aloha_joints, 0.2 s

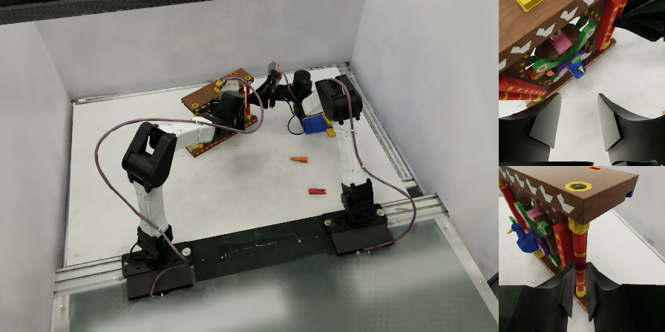R joints 7 129 71 63 -64 4, 494 -89 136, 33 94 3, 94 -33 0, 12. L joints -47 98 68 -4 -29 -19, 372 13 160, 84 -19 -51, -23 -97 0, 50. Camera -595 162 1148, 61 -14 -78, -22 -98 0
[-0.828, 1.716, 1.182, -0.077, -0.501, -0.324, 0.59, 0.131, 2.259, 1.247, 1.092, -1.111, 0.072, 0.15]

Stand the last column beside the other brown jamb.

[-0.828, 1.716, 1.182, -0.077, -0.501, -0.324, 0.59, 0.131, 2.257, 1.248, 1.075, -1.110, 0.070, 0.00]
